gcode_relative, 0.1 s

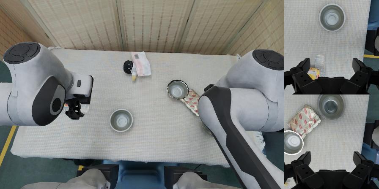R 323 -252 295, -5 1 -100, -100 -1 5, 85. L 328 249 303, -1 -2 -100, -100 -2 1, 85. Camera 143 7 875, 38 1 -92, 3 -100 1

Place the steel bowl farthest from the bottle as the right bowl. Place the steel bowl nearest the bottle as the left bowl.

T1 G91 G1 X3.3 Y-5.4 Z-8.8 A-0.1 B0.8 C1.0 S45.0
T2 G91 G1 X2.7 Y-5.7 Z-7.3 A0.1 B0.8 C-0.8 S45.0
